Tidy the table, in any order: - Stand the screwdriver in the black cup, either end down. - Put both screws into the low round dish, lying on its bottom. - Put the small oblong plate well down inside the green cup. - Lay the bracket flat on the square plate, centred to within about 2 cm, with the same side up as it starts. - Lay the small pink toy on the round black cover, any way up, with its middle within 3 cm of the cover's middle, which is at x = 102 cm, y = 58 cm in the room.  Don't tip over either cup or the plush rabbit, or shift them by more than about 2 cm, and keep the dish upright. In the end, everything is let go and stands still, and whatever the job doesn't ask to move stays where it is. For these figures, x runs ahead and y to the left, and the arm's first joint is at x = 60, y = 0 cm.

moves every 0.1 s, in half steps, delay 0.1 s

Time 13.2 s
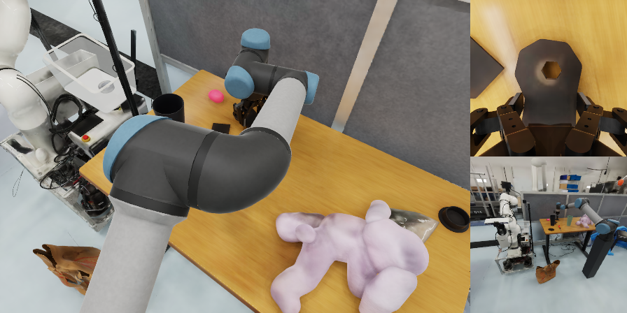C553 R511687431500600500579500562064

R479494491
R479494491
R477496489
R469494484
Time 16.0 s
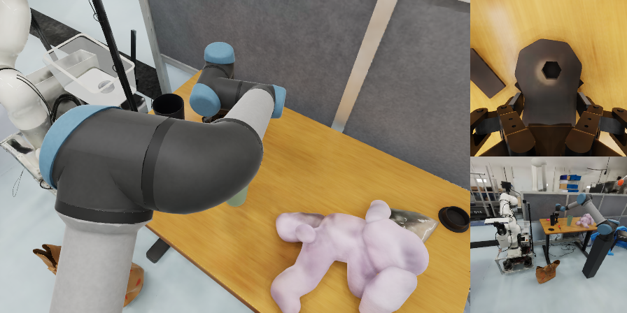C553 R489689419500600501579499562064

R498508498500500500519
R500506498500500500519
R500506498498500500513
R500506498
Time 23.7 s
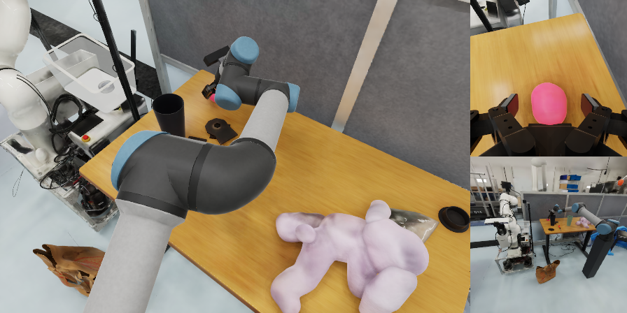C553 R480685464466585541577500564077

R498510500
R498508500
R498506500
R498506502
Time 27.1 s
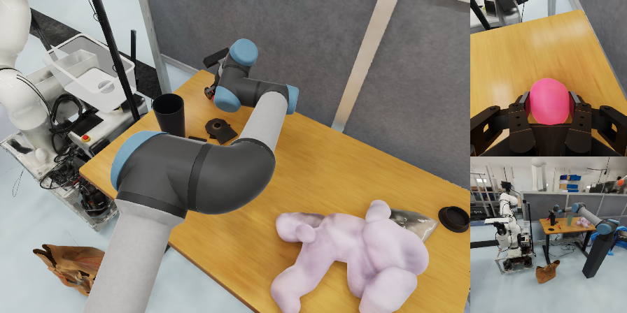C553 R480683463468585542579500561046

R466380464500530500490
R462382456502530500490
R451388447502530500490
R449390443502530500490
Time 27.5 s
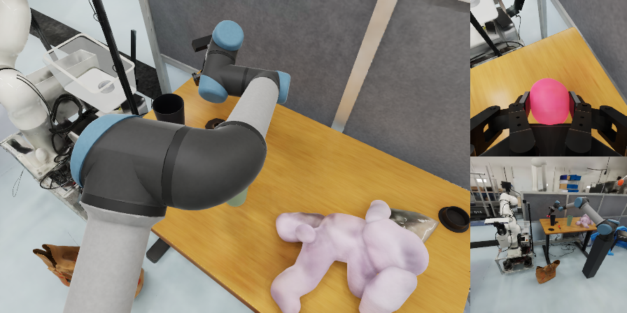C553 R474666457475585546588501547046

R445396439502530500490
R444400437502530500490
R442402435502530500490
R440404433502530500490
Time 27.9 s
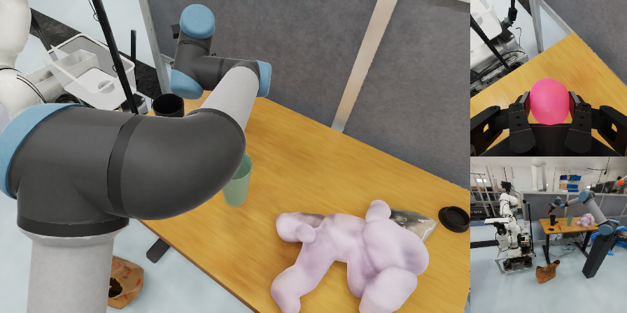C553 R463648444485585550596501527045

R438408429502530498490
R438410429502528498490
R438412427502530500490
R438412427502530500490
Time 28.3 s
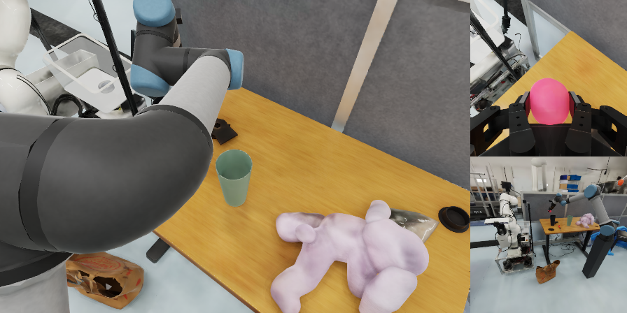C553 R452634431495586552600500510045

R436416423502530500490
R436418425502528500490
R434420423502530500490
R434420423502530500490
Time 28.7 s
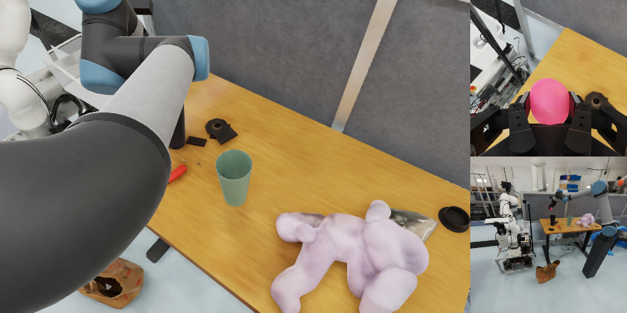C553 R441622420504585552600500493045

R457446448502520500490
R483472477502508500490
R502494498
R502494500
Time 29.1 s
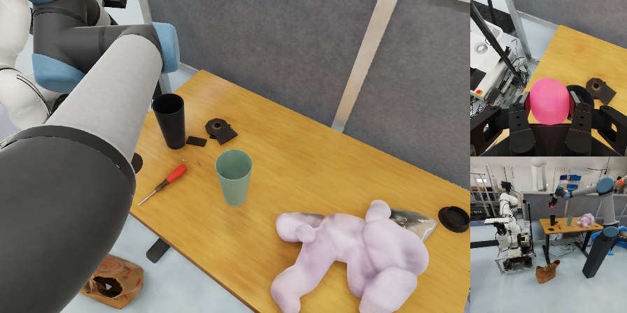C553 R434614411510585552598499482045

R502494500
R502492500
R502492500
R502492500
R500494500
R500496500
hold
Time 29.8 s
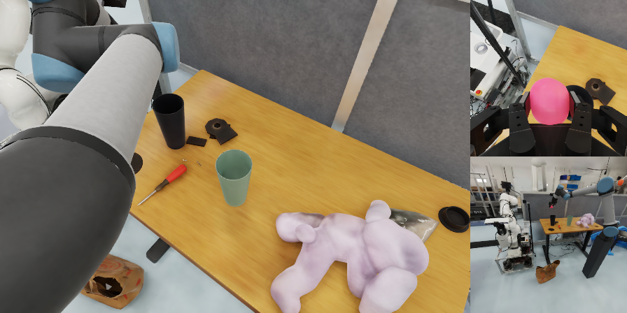C553 R434614411510585552598499482045

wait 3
R494518500
R480564499
R460632492
R443692477
R431730456
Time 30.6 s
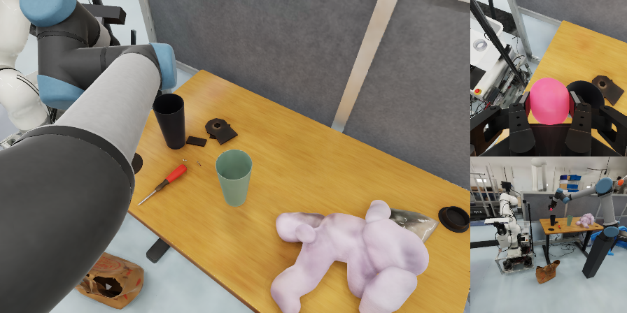C553 R430627411510584553598500482045

R430740432
R435730411
R449700403
R461658412
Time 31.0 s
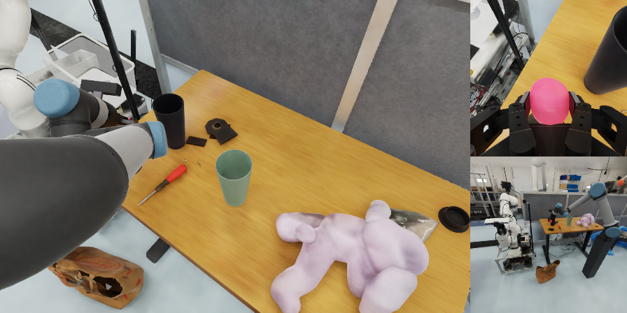C553 R418666399510584553598500482045

R477604437
R490552468
R499520488
R500510496
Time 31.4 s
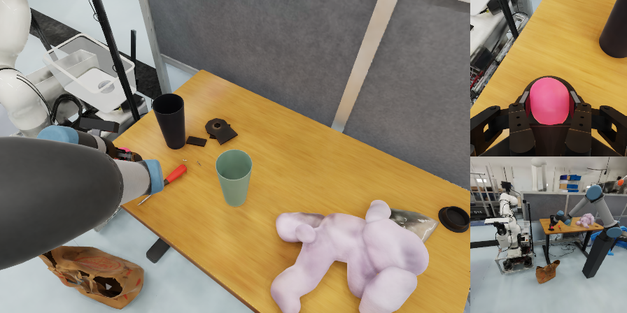C553 R414682389510584553598500482045

R500510496
R500506498
R500506498
R500506500
R500506500
R500504500
R500504498
R500504498
R500504500
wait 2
R500504500
R500504500
hold
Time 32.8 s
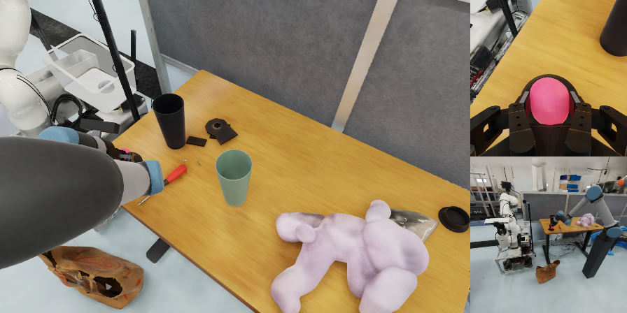C553 R414683389510585552598500482045

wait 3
R500512500
R500524500
R500524500
R500516500
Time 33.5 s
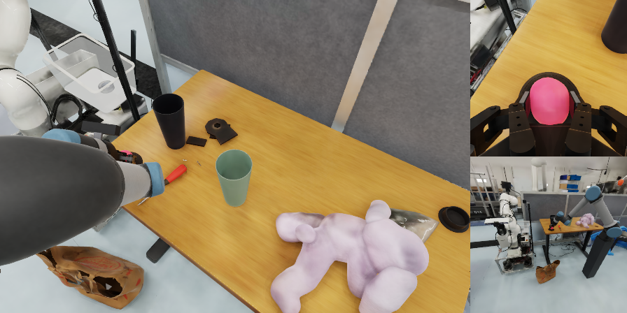C553 R414686389510585552598499482045

R500508500
R500506500
R500504500
R500502500500500500523
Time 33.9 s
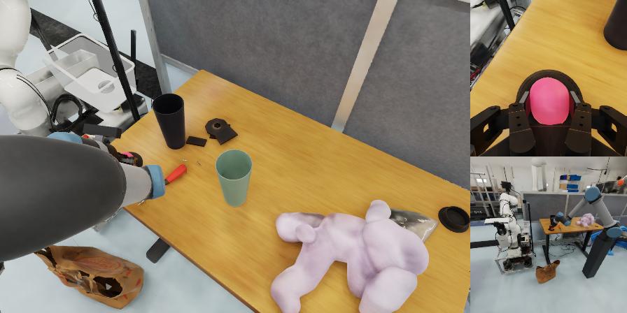C553 R414688389510585552598499482045

R500502500500500500523
R500500500500500500523
R500500500500500500517
hold
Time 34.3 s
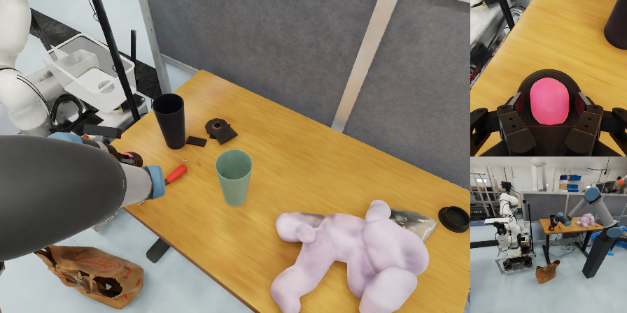C553 R414688389510585552598499482068

hold
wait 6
R497480490
R495462478
R498432460502504500500
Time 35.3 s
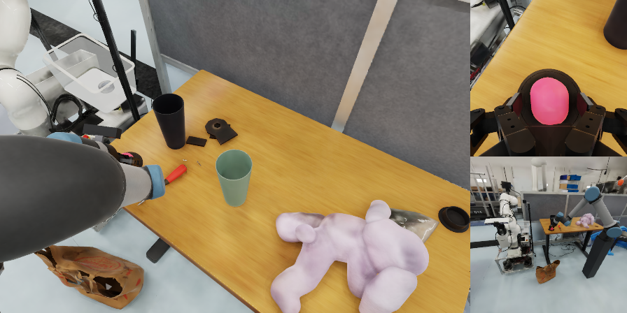C553 R414686388510585552598499482068

R501418450504510500500
R504438462504508500460
R501470482502504500460
R500496498500500500460
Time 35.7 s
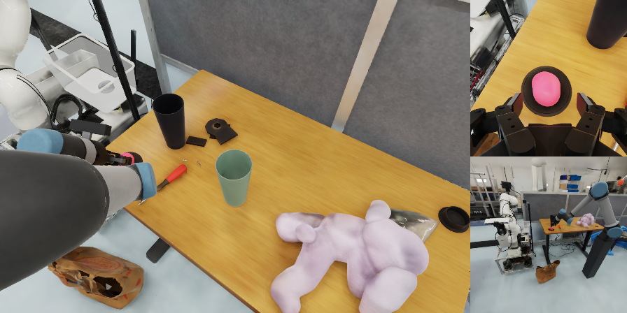C553 R414675381512584553598500478052

R500498498500500500468
R500496500500500500484
R500496500500500500493
hold
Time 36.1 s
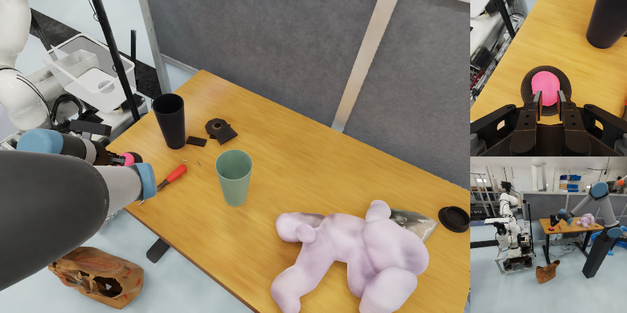C553 R414675381512584552598499478020

R500496500
R500496500
hold
hold
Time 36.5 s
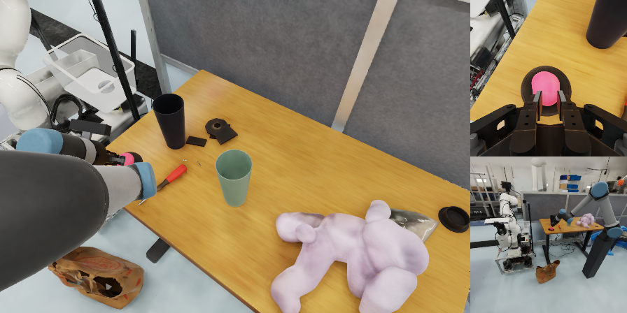C553 R414675381512584553598500478020

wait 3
R506504494500504498500
R521516477502516496500
R542528456506534494500
R559538435512548491500
R570538422516556491500
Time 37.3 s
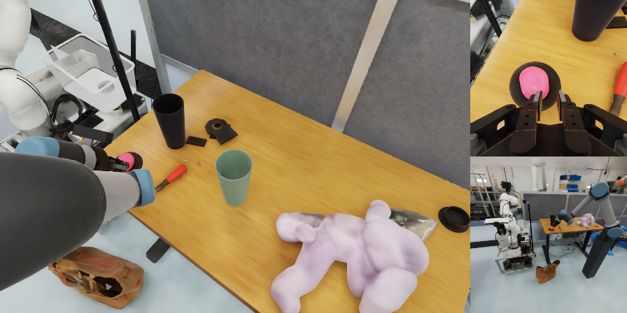C553 R420678375524582552592497462020

R572532416519556489500
R568524418522552491500
R554516431520540491500
R538510454514526493500
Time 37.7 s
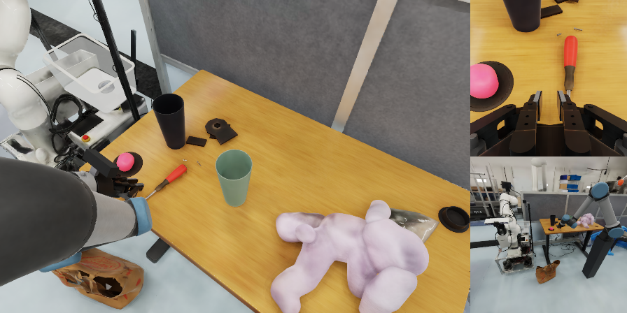C553 R431682362544574551577499436020

R517506479506512496500
R504506494
R500506498
R500506498
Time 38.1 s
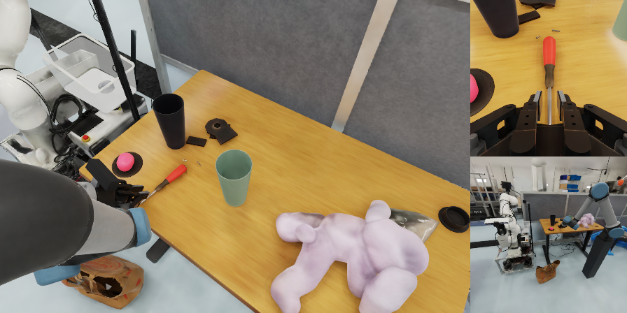C553 R435682358550571551572500430020

R500506498
R500506498
R500506498
R500504498
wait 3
R500504502
R500506502
R500506502
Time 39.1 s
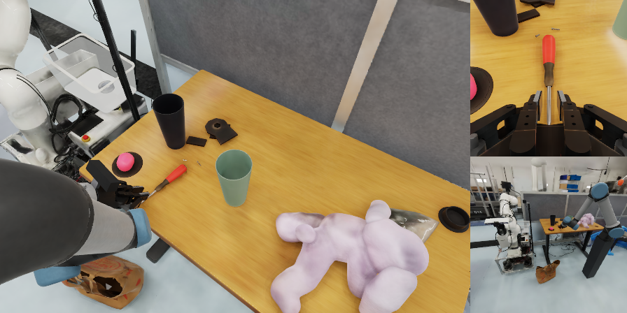C553 R435683358550571550572500430020

R500504502
R500504502
R502504504
R502504504
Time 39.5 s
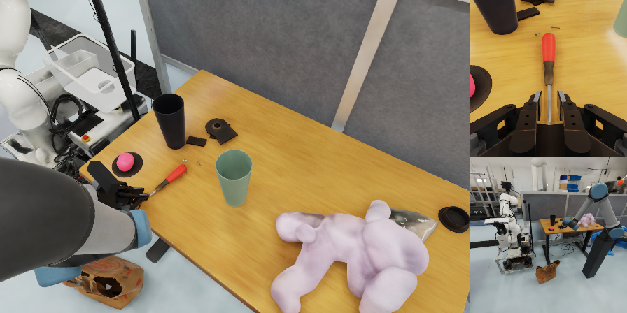C553 R435684358550571550572500430020

R502504504
R500504504
R500504504
R500504506
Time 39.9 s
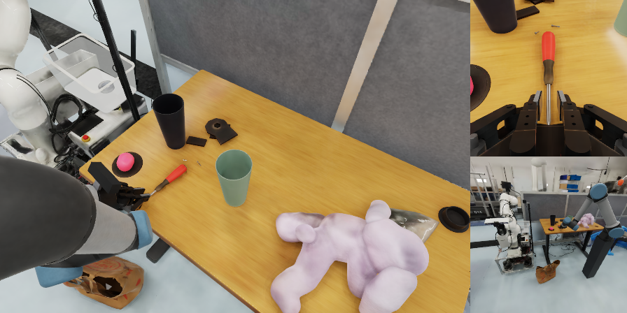C553 R435685358550571550572499430020

R500504506
R500504506
R502504504
R502504504
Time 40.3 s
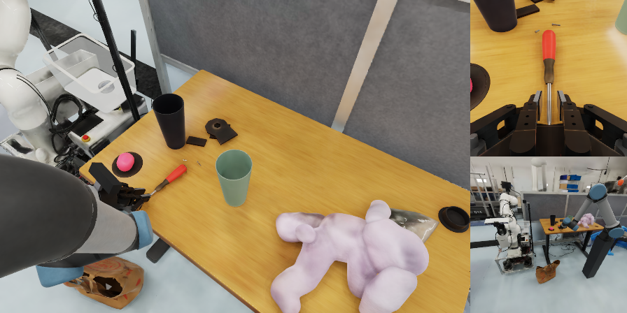C553 R435686358550571550572499430020

R502504506
R500506504
R502504506
R500504504
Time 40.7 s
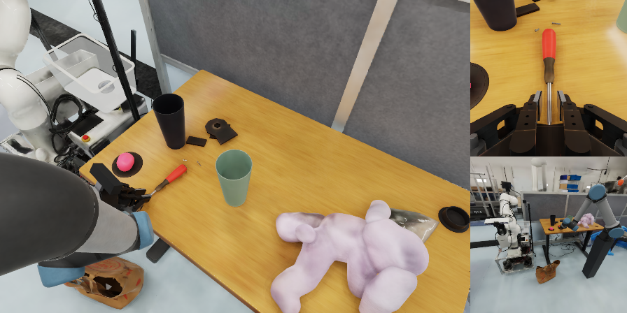C553 R435687358550571550572499430020

R500504504
R500504504
R500504504
R500504504
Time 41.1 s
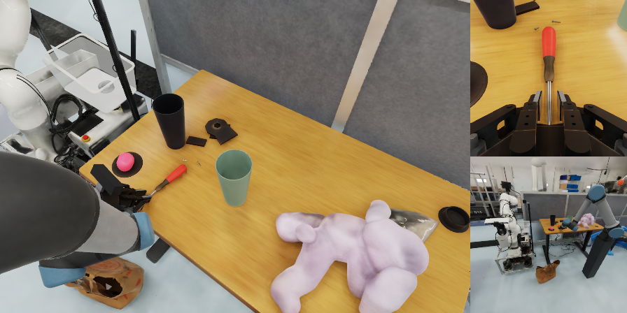C553 R435688358550571550572499430020

R500504504
R500502504
R500502504
R500504504
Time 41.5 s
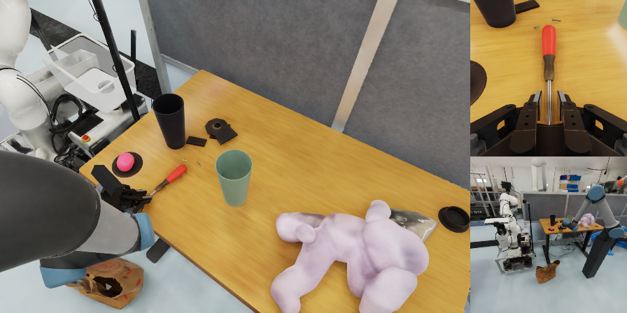C553 R435689358550571550572499430020

R500500500
hold
R500498498
hold
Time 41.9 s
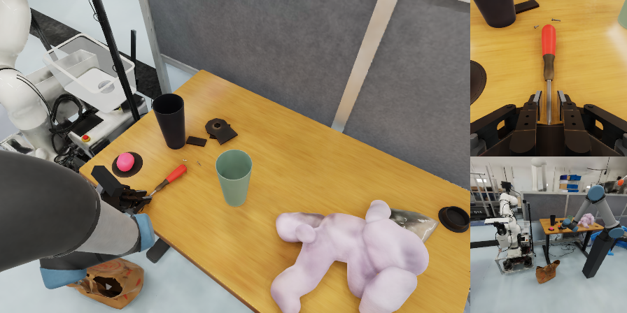C553 R435689358550571550572500430020

R500498502500500500488
R500498502500500500488
R500498502500500500481
R500498502500500500491
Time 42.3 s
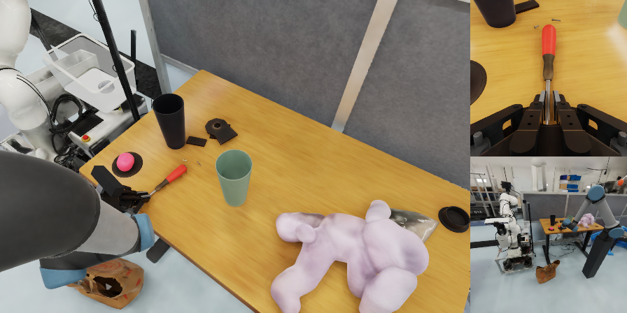C553 R435689358550571550571500430008

R500498502500500500492
R500498502500500500492
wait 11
R500478502500502504492
R502458504498504506492
R502418508497510516492
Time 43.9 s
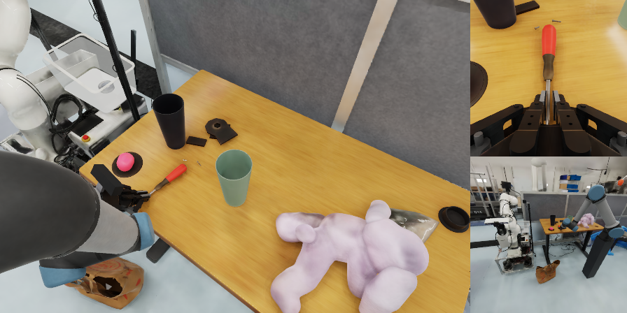C553 R435685359549572550571501429008

R502396508495514522492
R503376516496518528492
R505378522496520528492
R508380530496520528492
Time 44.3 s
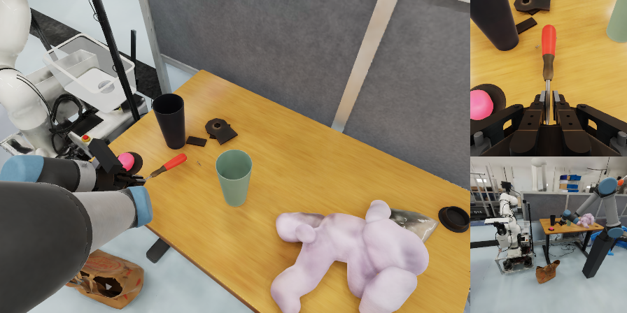C553 R436666361542580543563508423008

R508380532496520528492
R508382534496518528492
R508382536496518528492
R508384540496518528492
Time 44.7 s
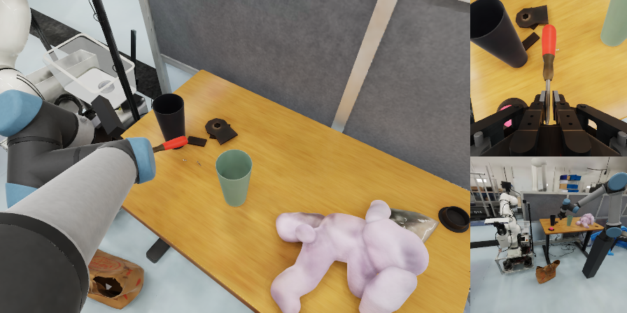C553 R437647366533587537553515416008

R508386544495518526492
R510386545493518526492
R511386547494518528492
R511386549494520528492
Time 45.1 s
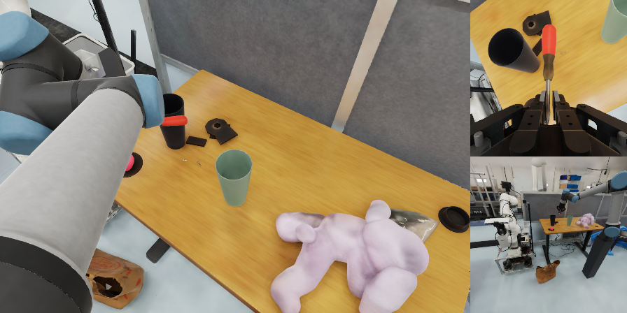C553 R439623375519594529539520410008

R511390549496520528492
R511390551495520526492
R511394551496518528492
R506434536497512518492
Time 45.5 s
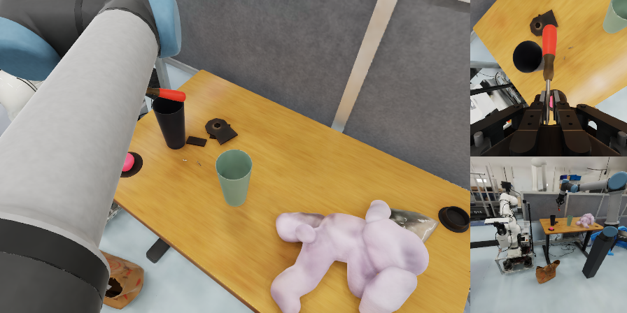C553 R440605383508596526526523406008

R503478516498506508492
R500508502
R500508502
R500508502
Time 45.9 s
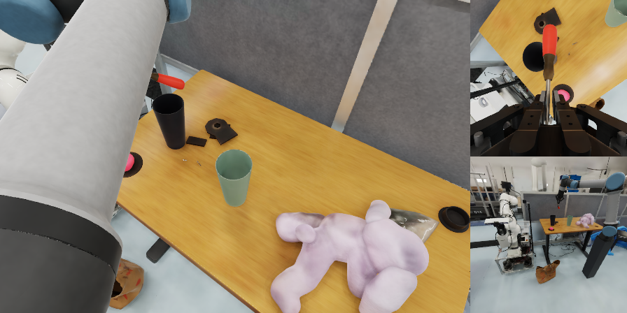C553 R441598386503597525521524405008

R500508502
R500508502
R500506500
R500504500
hold
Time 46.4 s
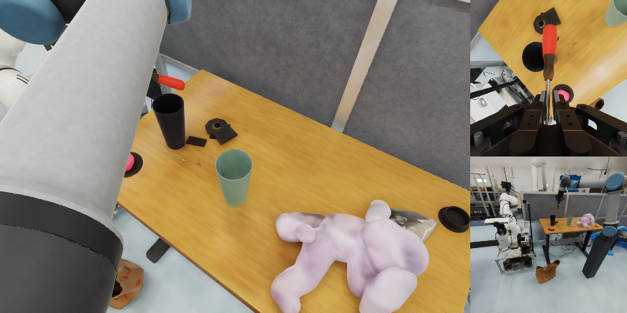C553 R441599386503597525520524405008

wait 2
R498506504498502504492
R497514516497508514492
R496526532496516528492
R497534550494526540492
R499538562493534550492
R504534574489538559492
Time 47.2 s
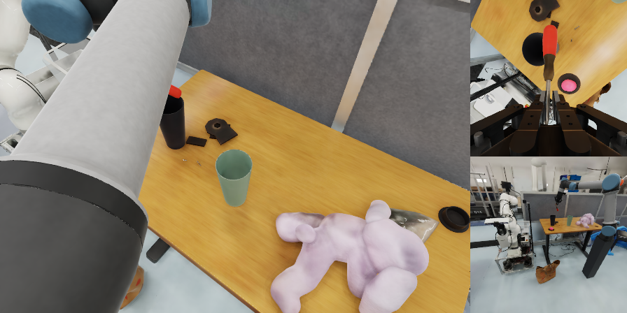C553 R440604392488597522505523403008

R512528577489540563492
R518518577487540561492
R524512571487538557492
R525504563489532551493
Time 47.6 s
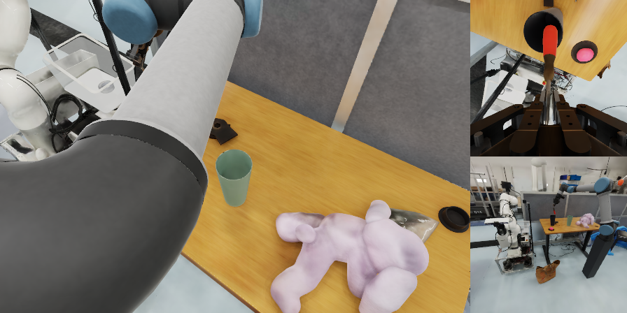C553 R442609405458588522474512404008

R525500551492524540493
R518498531495516526493
R509498516497506510493
R502498504
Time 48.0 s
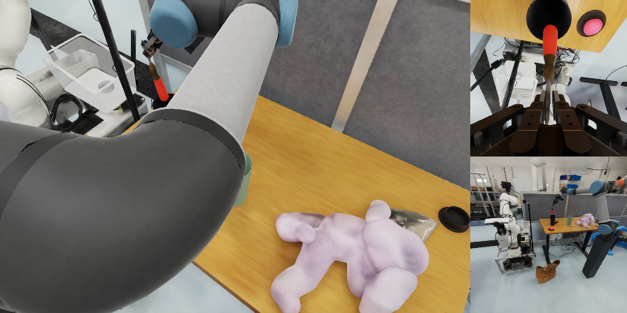C553 R446609414442578525459499409008

hold
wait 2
R500512500
R500524500
R500534500
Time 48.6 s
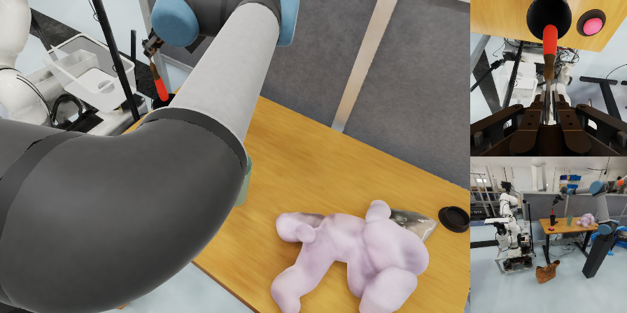C553 R446610414443578525460499409008

R500534500
R500536500
R500536500
R500536500
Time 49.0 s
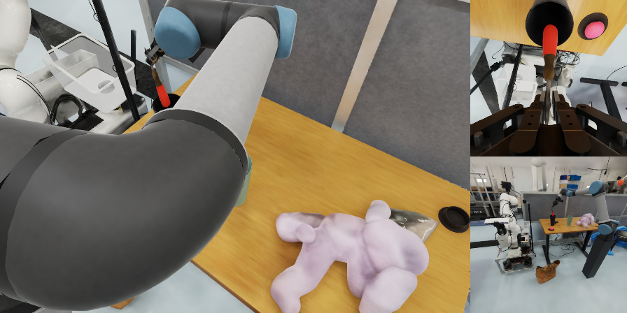C553 R446616414443578525460499409008

R500526500
R500526498
R500530498
R500538498
